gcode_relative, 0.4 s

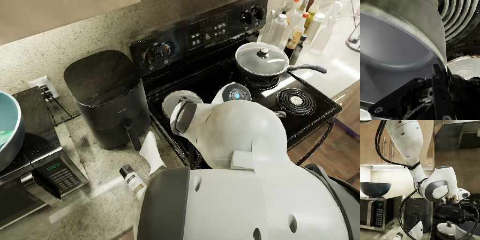R 524 -312 177, 44 -19 -88, 28 96 -7, 7. Camera 86 18 883, 55 -23 -80, -39 -92 0

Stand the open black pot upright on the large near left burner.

G91 G1 X-7.4 Y47.5 Z-23.7 A0.1 B-0.1 C0.9 S0.4
